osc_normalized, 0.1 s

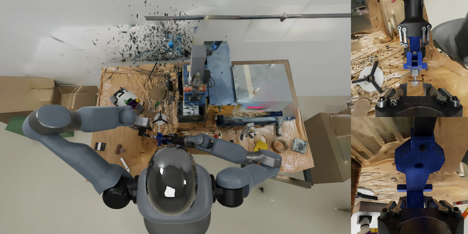R 311 89 29, 20 85 -49, -97 23 0, 34. L 325 151 126, -2 -26 -96, -97 23 -4, 33. Camera -16 -15 1283, 36 1 -93, -1 -100 -1

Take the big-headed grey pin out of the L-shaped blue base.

[0.000, 0.000, 0.000, 0.000, 0.000, 0.000, 0.64, 0.000, -0.004, -0.011, 0.002, 0.006, 0.000, 0.35]
